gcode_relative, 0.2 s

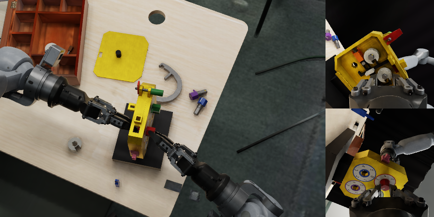R 384 176 134, 24 94 23, -50 -8 86, 18. L 380 221 137, 2 -98 -21, -48 -19 85, 34. Camera 108 33 1015, 35 15 -92, 40 -92 0

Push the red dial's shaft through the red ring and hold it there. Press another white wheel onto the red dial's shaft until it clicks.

T1 G91 G1 X0.0 Y0.0 Z0.0 A0.0 B0.0 C0.0 S0.0
T2 G91 G1 X0.5 Y-2.4 Z0.1 A0.0 B0.0 C0.0 S0.0
